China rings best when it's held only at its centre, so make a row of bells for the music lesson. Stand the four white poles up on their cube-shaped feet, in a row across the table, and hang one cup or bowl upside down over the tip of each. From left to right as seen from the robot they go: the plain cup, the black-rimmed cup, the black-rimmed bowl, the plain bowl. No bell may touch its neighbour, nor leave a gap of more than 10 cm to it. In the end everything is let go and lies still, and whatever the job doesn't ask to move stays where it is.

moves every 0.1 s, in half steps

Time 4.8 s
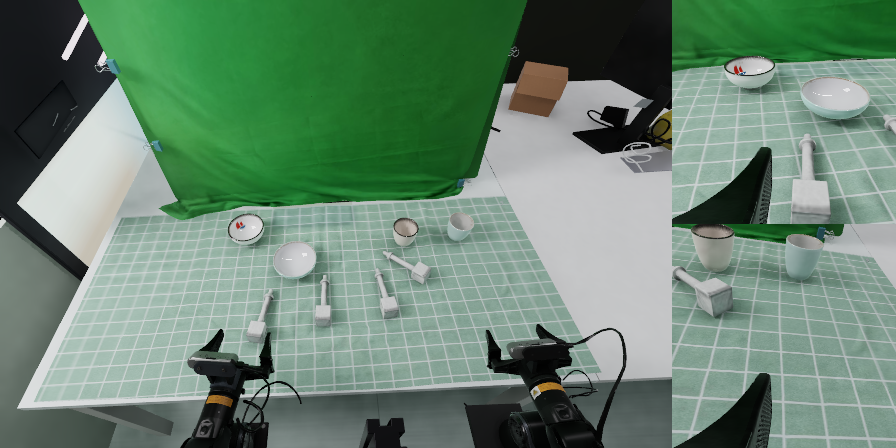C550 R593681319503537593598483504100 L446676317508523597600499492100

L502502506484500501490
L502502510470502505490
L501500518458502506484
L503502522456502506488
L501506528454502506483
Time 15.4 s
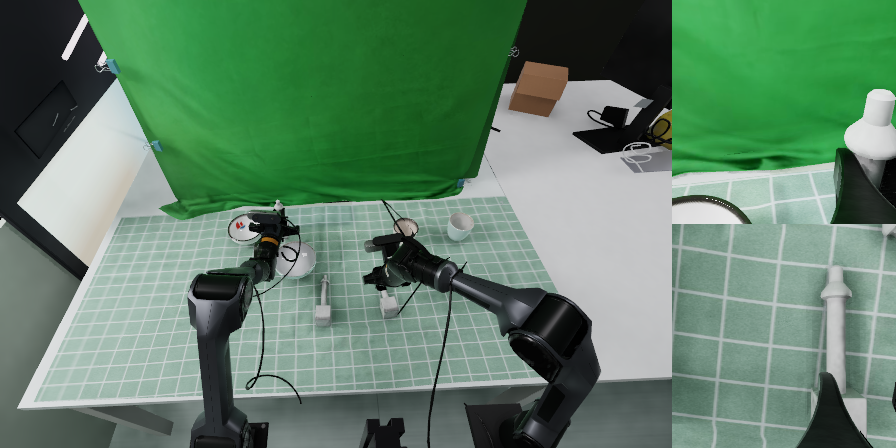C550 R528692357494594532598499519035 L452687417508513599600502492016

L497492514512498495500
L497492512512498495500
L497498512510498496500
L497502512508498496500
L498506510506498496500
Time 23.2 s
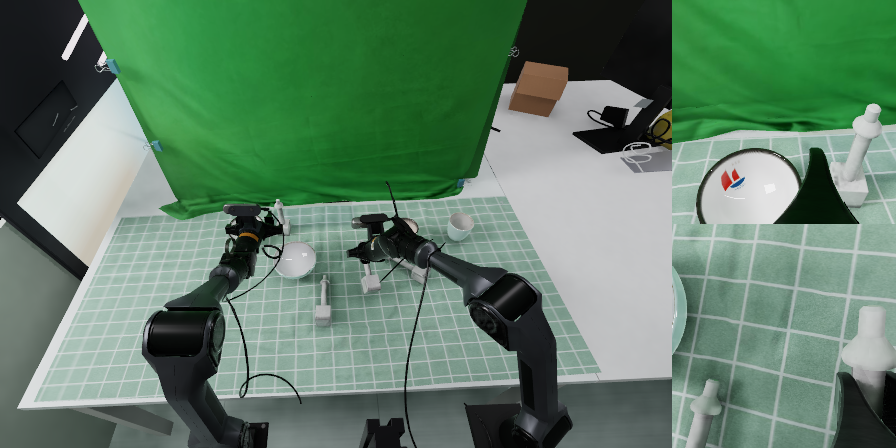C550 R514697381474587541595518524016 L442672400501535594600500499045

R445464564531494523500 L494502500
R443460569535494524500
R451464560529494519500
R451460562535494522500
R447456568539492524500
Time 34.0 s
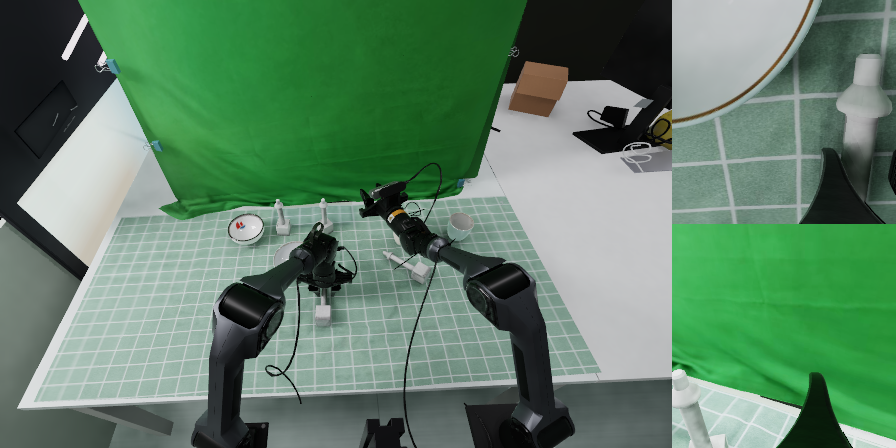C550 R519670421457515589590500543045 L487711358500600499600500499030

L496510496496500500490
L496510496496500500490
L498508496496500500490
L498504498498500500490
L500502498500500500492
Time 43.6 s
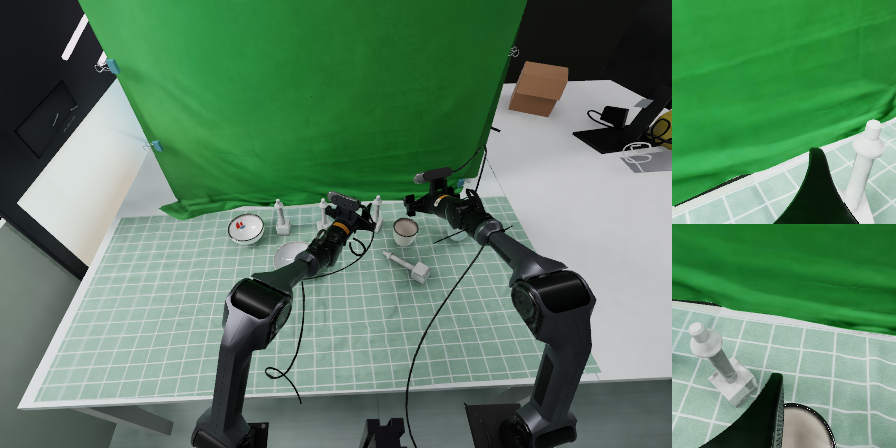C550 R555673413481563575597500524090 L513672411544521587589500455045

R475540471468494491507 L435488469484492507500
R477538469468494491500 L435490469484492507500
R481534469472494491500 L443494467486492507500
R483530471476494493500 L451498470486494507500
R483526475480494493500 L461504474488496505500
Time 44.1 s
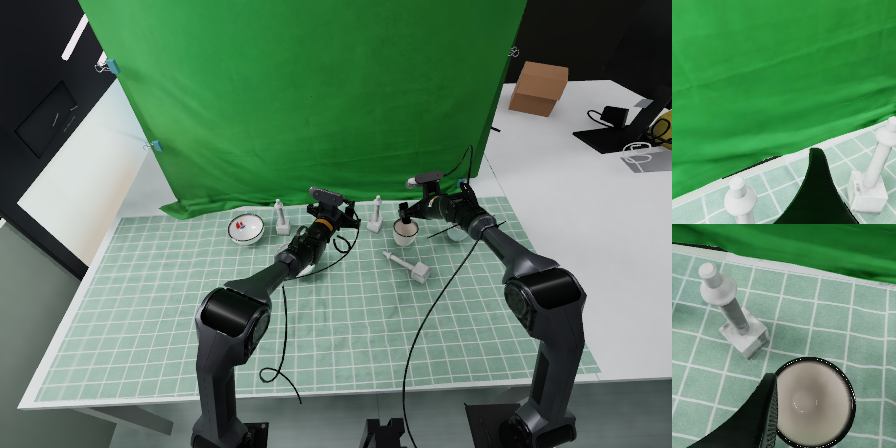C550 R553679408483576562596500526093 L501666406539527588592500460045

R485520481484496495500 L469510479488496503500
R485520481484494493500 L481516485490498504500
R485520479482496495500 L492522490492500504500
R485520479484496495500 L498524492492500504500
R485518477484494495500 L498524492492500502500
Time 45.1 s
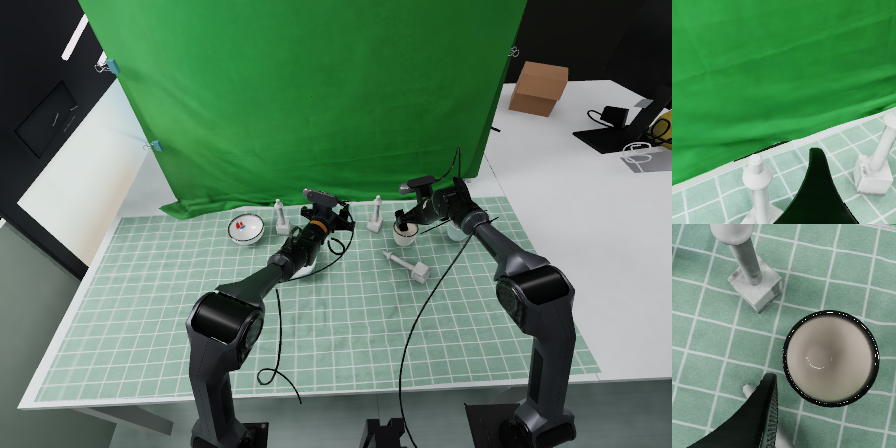C550 R551683401486588546596500529093 L497666403536531588592500461045

R490508494
R492508496
R492508496
R490508496
R492506496
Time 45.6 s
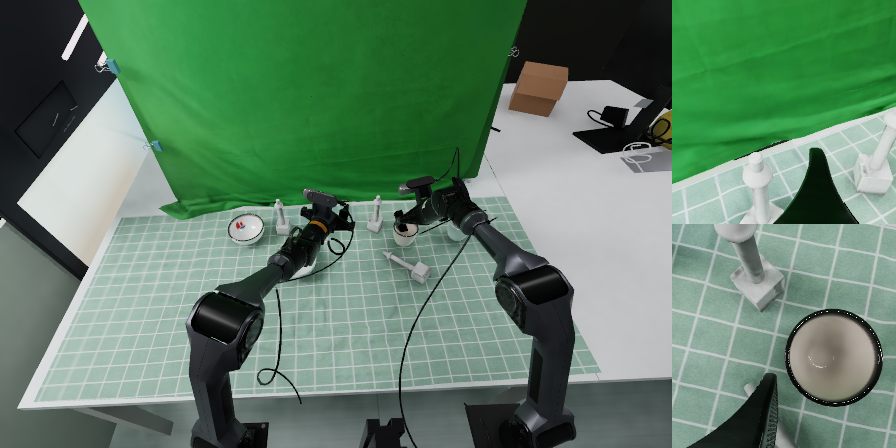C550 R550683401486588546596500530093 L497666403536532588592500462045

R494506498
R498504498
hold
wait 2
R496524510
R493544518
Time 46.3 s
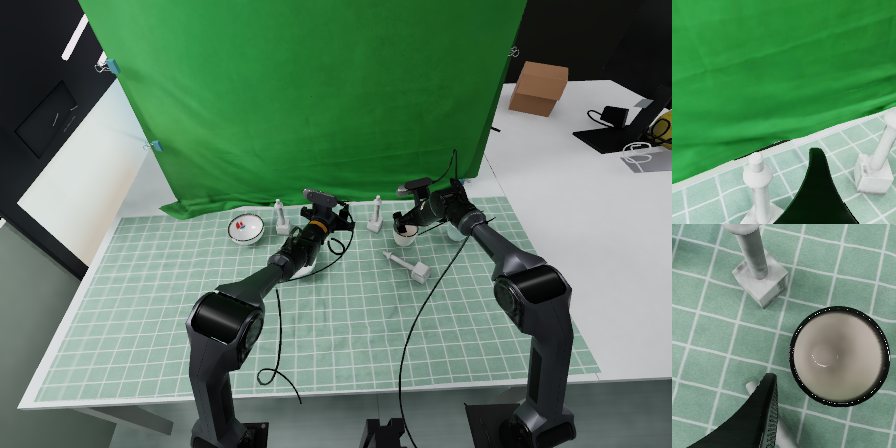C550 R549686401486588545595500531093 L497666403536532588592500462045

R491552524
R489546524
R491522518
R491514518
R493510520
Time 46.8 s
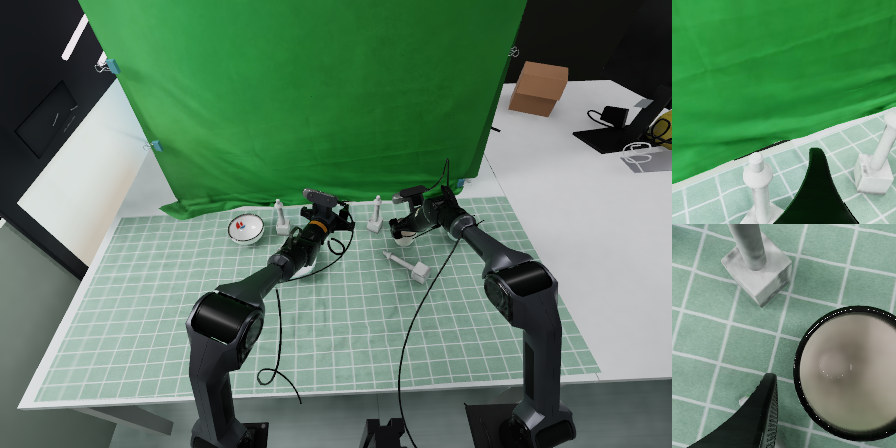C550 R548694403486589543595500531093 L497666403536532588592500462045

R493512522
R495510520
R495508518
R495506518
R495506518
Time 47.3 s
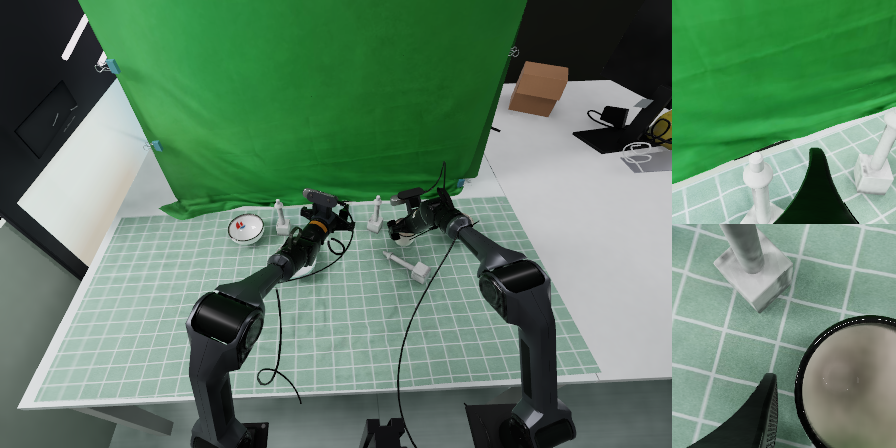C550 R548699405486589543595500531093 L497666403536532588592500462045

R495506516
R495500514
R495496512
R498490510504502502494
R498490510504502502494
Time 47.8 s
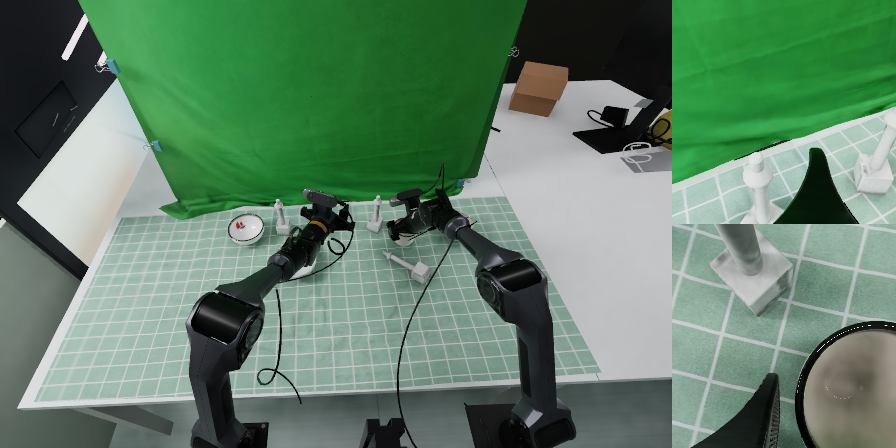C550 R547700406486589543595500531089 L497666403536532588592500462045

R498492508504502502488
R498494506504502502488
R498494506504500500488
R500496504502500500488
R500498502502500500488
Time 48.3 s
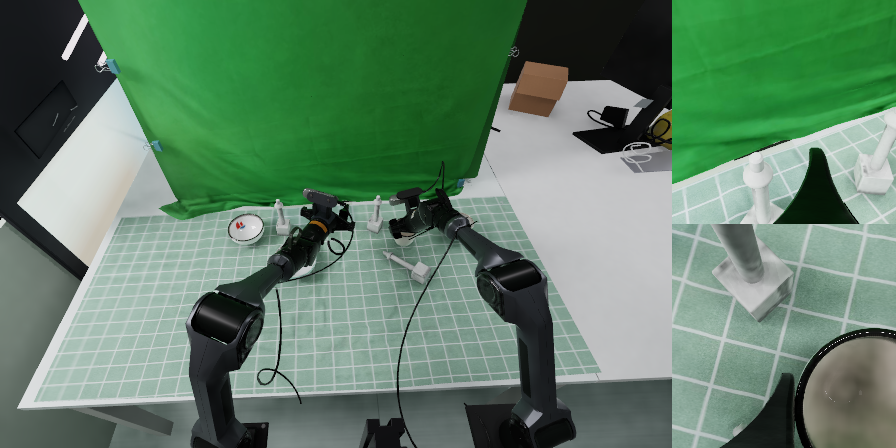C550 R547700407486589544595500531075 L497666403536532588592500462045

R500498502502500500494
R500498502502500500494
R500498502500500500494
R500498500500500500504
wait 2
R498468496502502502500 L494500494490496494506
R496440490504504504500 L489500485483492487506
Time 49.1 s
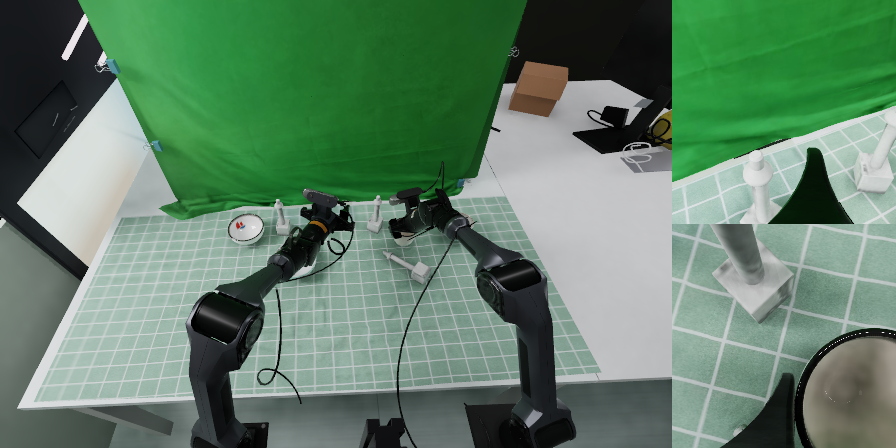C550 R547699406486588544595500531075 L497667403536533587593499462049

R497430488504504506500 L489498483481490485500
R487424485511512515500 L487490475479488479506
R477428485515518523500 L485486469475486475506
R465440478519522531500 L488486463471488471509
R461448476520524535500 L492488462469488471507
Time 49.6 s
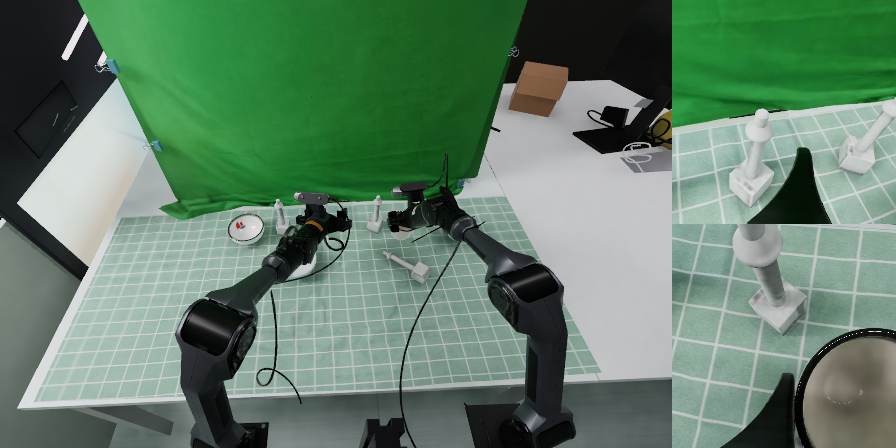C550 R543688403481583552597509521075 L494667398534543584594480473060

R461452474522524539500 L494490458469488469509
R461450474522524541500 L496490456469490469506
R463446472520522543500 L498488454469490467509
R465444470520522545500 L500486454469492467506
R469444467520520547500 L504486454469494467509
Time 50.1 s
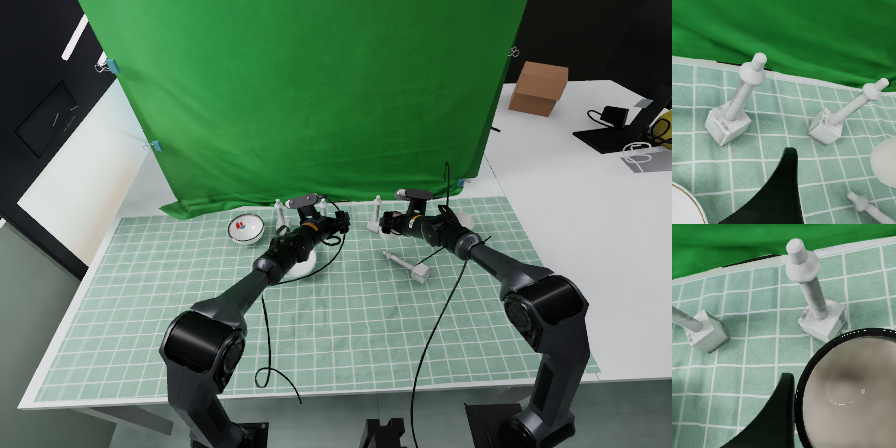C550 R535681397471569566594532508075 L494666390538552576588455487074

R470444465520518547500 L506484452471496467506
R472444463518516549500 L508484450471496467509
R472444461516514549500 L510482448471498467506
R476442459516512551500 L514478447471498467509
R480442457516512551500 L514476447472500465506
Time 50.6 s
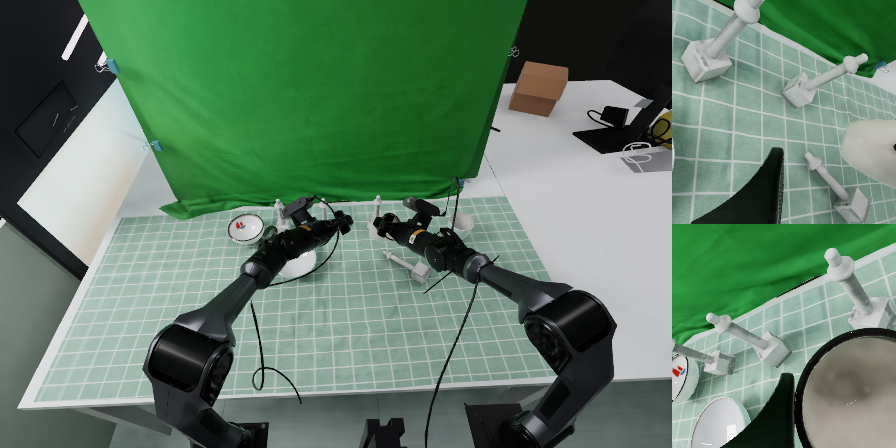C550 R530674389461554575583556503075 L495664381547557568578437499087

R482442455514510553500 L516474447472500465509
R482442453516506551500 L518472447472502465506
R484442451516504551500 L521470445474502465508
R486442449514504551500 L523468443474502463505
R488442447512502551500 L523464443474504463500
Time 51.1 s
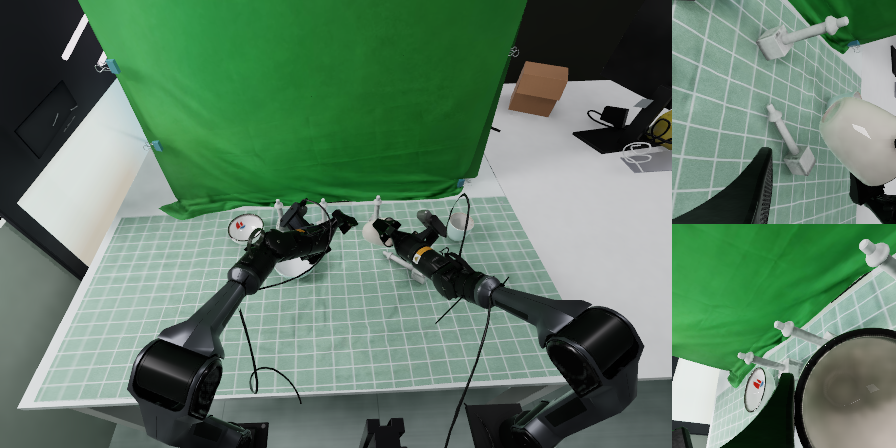C550 R526665378450531580557582503075 L499659371561556556559420515099

R493442444512502551500 L523462443474506463500
R497444442512500553500 L525458443474508463500
R501444442510498552500 L525456443476508461500
R502446446508498550500 L523456445478508463500
R504450450506498544500 L520458451479508467500
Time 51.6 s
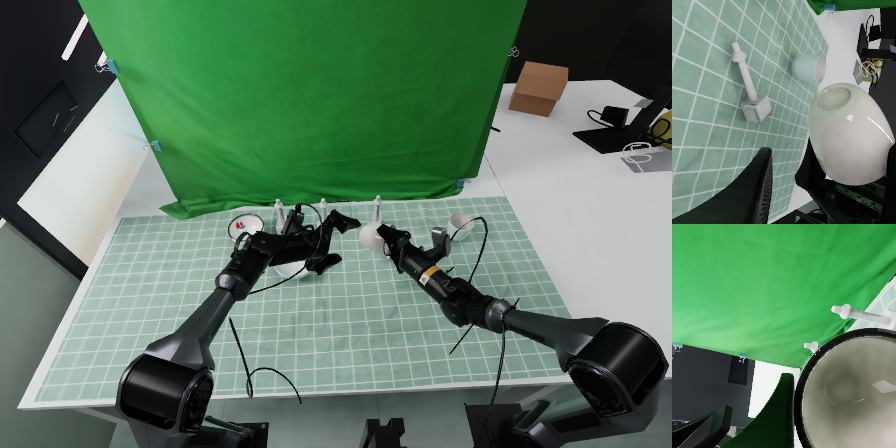C550 R524657367442511581527596507075 L503652361575547546538412528099

R506456458506498536500 L518460459483508471500
R507468474505500524500 L511472468489506481500
R509472480505500520500 L509474472493506486500
R509476480505500520500 L509476474493506486500
R511476478505500520500 L509476474493506486500
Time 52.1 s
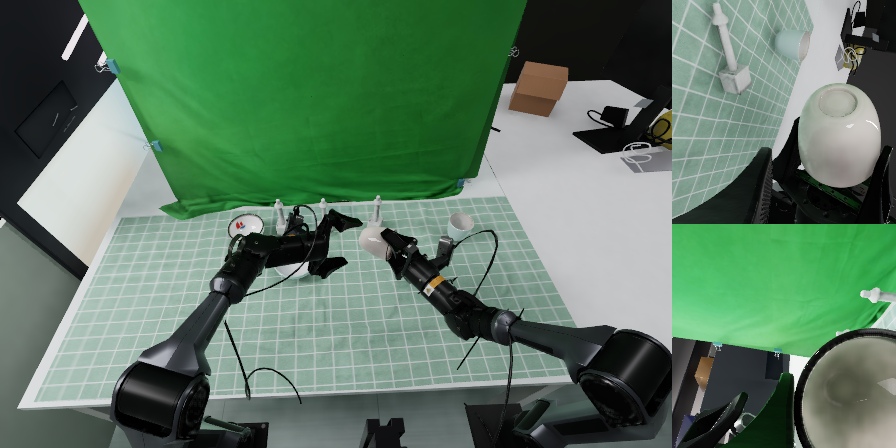C550 R524653361439501580512599508075 L505648357581541542528410534099

R511476480505500518500 L509478474495506486500
R511474482503500516500 L507478476495506488500
R509476484503500516500 L507478476495506488500
R509478482503500516500 L507476476495506488500
R509480486503500512500 L507480480496506490500
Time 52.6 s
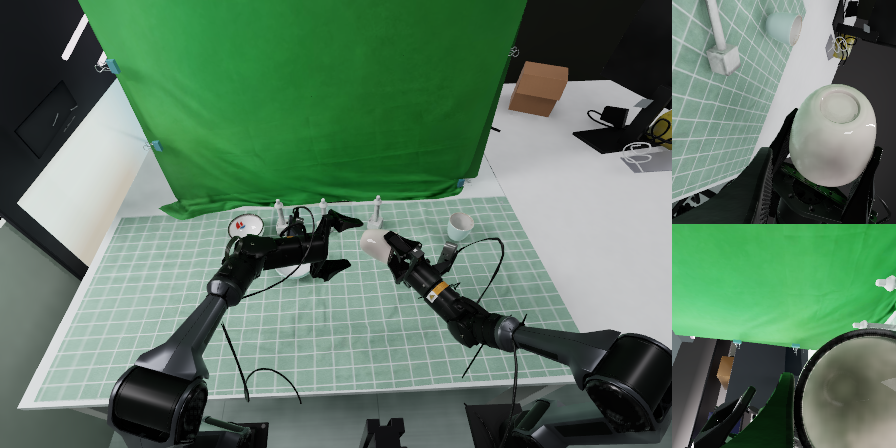C550 R524651358438496579504600509075 L506646355584537539523410536099

R510482492504502508500 L505484484498504494500
R508484498504502506500 L505488488
R508486498504502504500 L503490488
R508488498504502504500 L503490488
R508488498504502504500 L502490490
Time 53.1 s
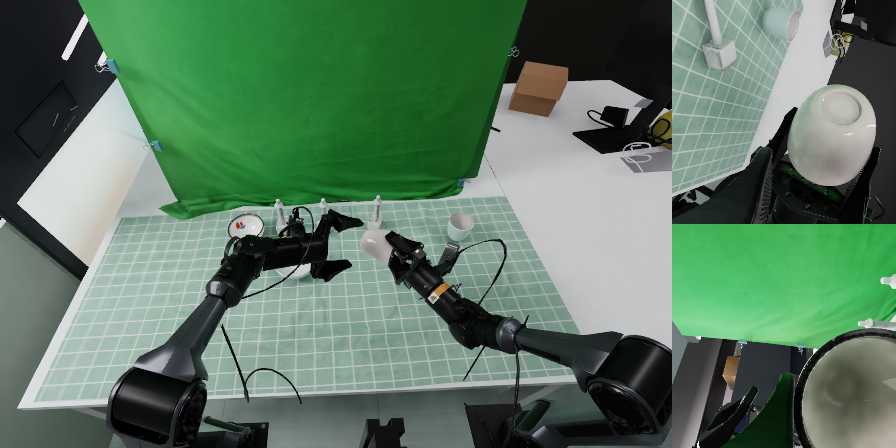C550 R524650357438494578502600509075 L506645354585536539522410537099

R506490500 L502492490
R504494500 L502496494
R502498500 L502496496
hold
hold
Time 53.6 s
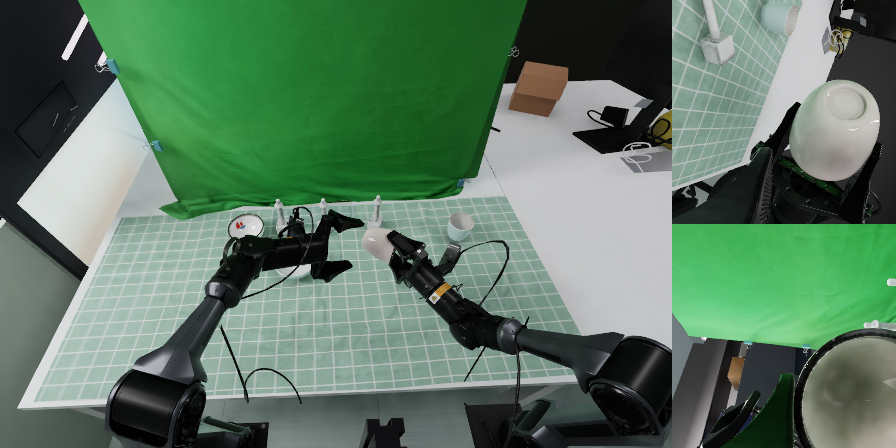C550 R525649357439492579500599510075 L507644353586535538521410537099

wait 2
L516506509
L531514519498502498500
L543518526500500498495
L543520530502500500495
L539516530
L525508523
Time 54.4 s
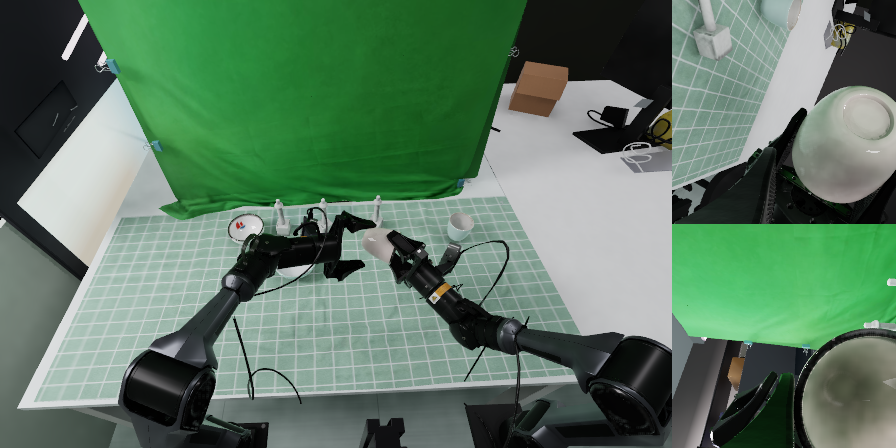C550 R525649357439492579500599510075 L514647355587535536520410539095

L521506521504498502495
L519506519504498502495
L521508519
L519508519
L519508519
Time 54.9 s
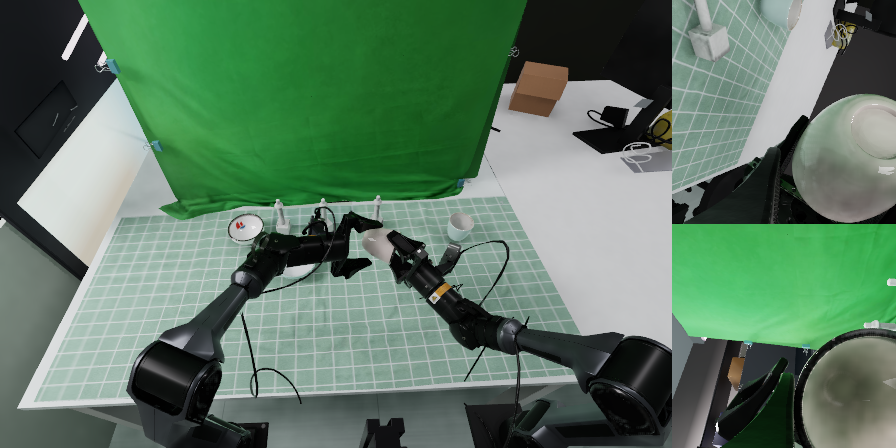C550 R525649357439492579500599510075 L517649356587535535521410539091

L517506517
L517506517
L513504515
L507504512
L506502510504498502495
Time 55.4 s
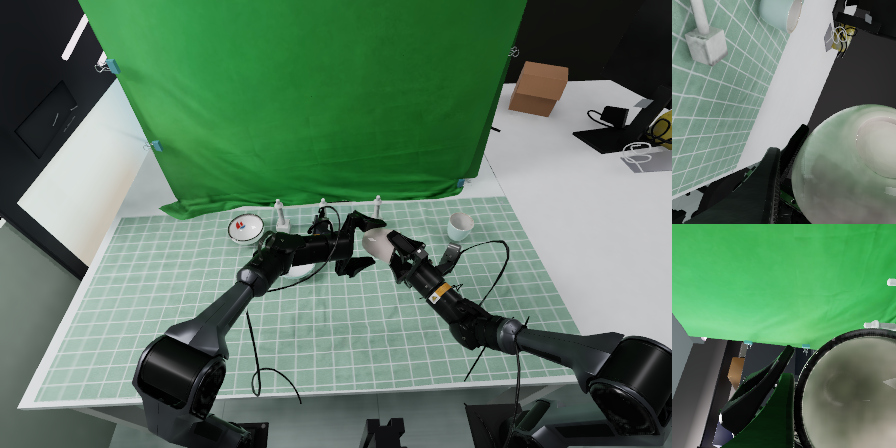C550 R525649357439492579500599510075 L519650358586535536520410539089

L504502510504498502495
L504502510504500502491
L504502510504500502491
L504500508504500502491
L502500506502498500491
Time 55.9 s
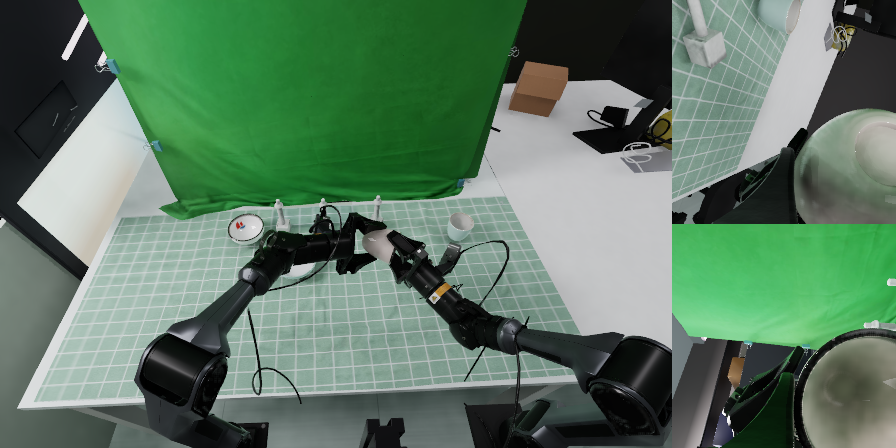C550 R525649357439492579500599510075 L520650359586535536521410538074

L500500502502500500491
L500502502500500500491
L500500500500500500491
L498500500500500500491
L498500500500500500495
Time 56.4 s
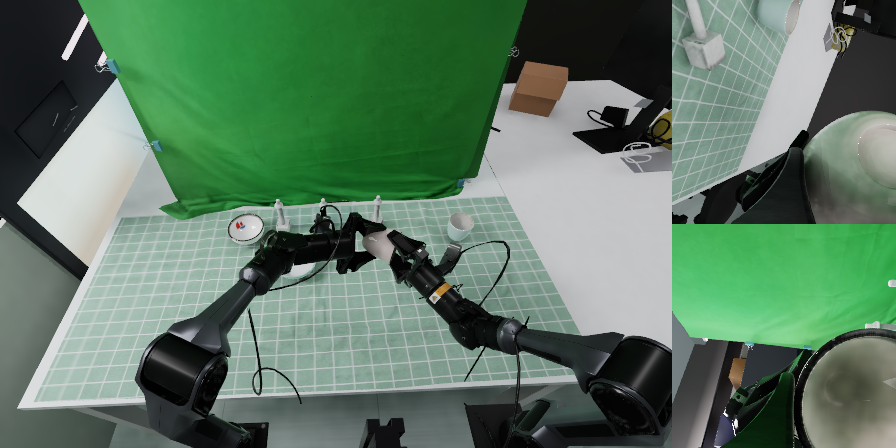C550 R525649357439491579500599510075 L520650359586535536521410537067

L500500500500500500495
L498500502500500500495
L498500502500500500506
hold
hold
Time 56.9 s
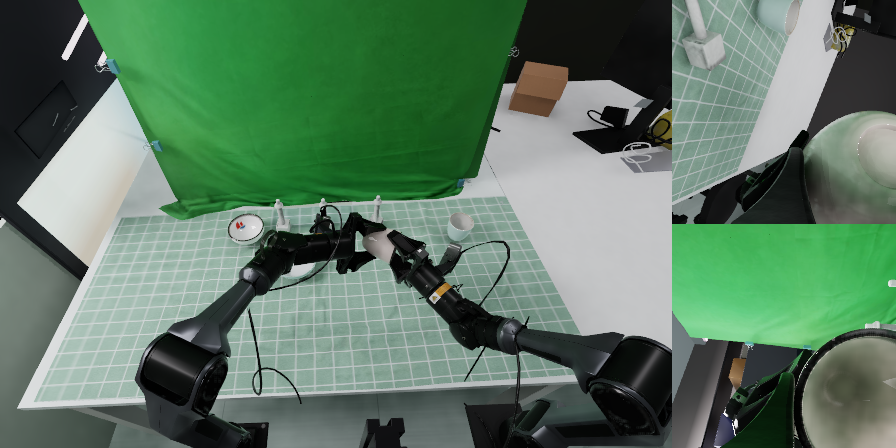C550 R525649357439491579500599510075 L520650359586535536521410537067

R500502500500500500526 L500500500
R500502500500500500526
R517506479498500498516
R534510457 L500494498
R544512466498506492500 L500494498
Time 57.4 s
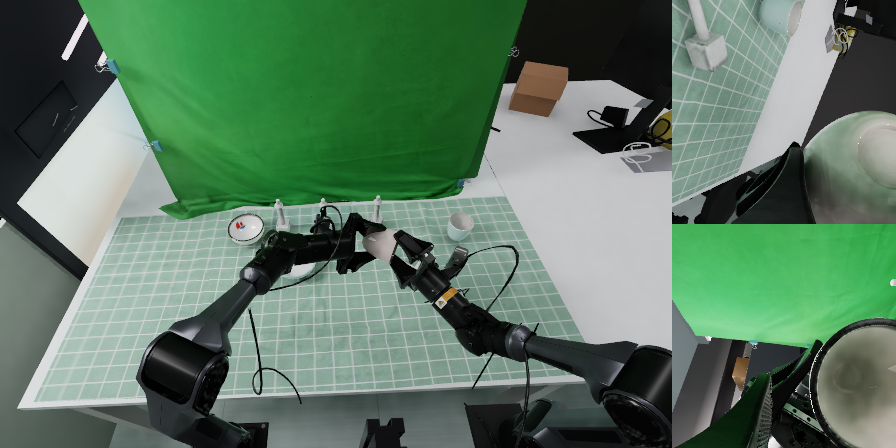C550 R528648353439490579499599512099 L520651359586536537521410538067

R545514484501510486500 L500494498
R541514520501514474500 L492506510509500512500
R542518548500520466500 L485516521519502527500
R537524566496520460500 L478522533526504537500
R533522574496520456500 L474528539528504541500
